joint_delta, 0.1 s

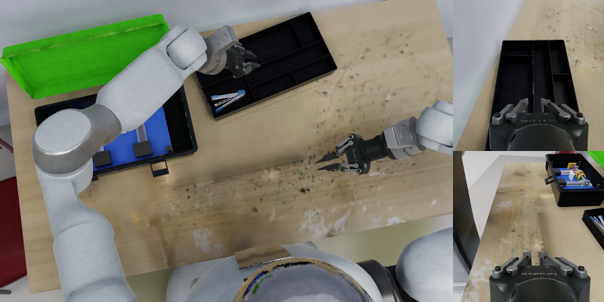R joints -19 9 -64 104 30 13 -39, 258 -210 129, 2 74 -67, 100 -3 0, 13. L joints 2 -76 71 -54 -53 19 30, 562 -131 75, 11 -61 -79, -98 -18 0, 24. Camera 95 49 1343, 20 -4 -98, -21 -98 0

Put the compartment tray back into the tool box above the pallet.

R500500500500500500500499 L520474506548506476505507
